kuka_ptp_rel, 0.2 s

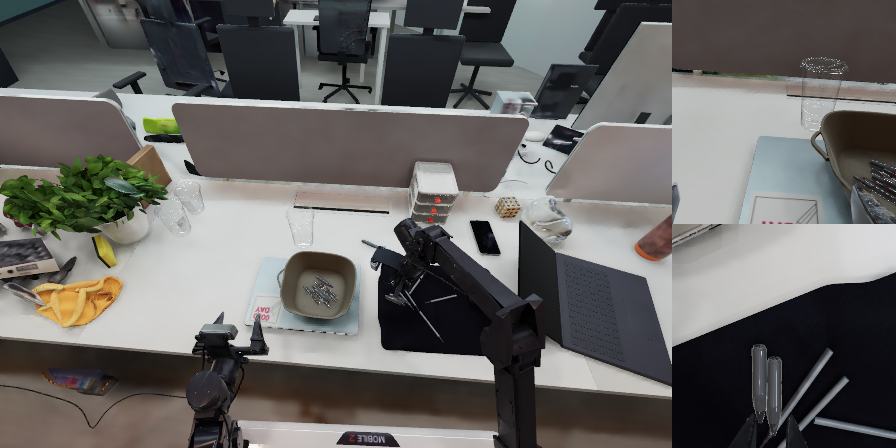R joints 24 124 110 -67 -6 -38, 411 -93 80, 9 17 -98, 89 -45 0, 16. L joints 6 2 1 2 7 -5, 251 309 165, 100 0 -4, 0 -100 7, 86. Camera -43 72 859, 66 2 -75, 4 -100 1

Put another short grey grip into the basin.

R: PTP_REL {A1 -0.06, A2 -0.32, A3 -0.69, A4 0.50, A5 0.06, A6 0.11}
R: GRIP(15.0)
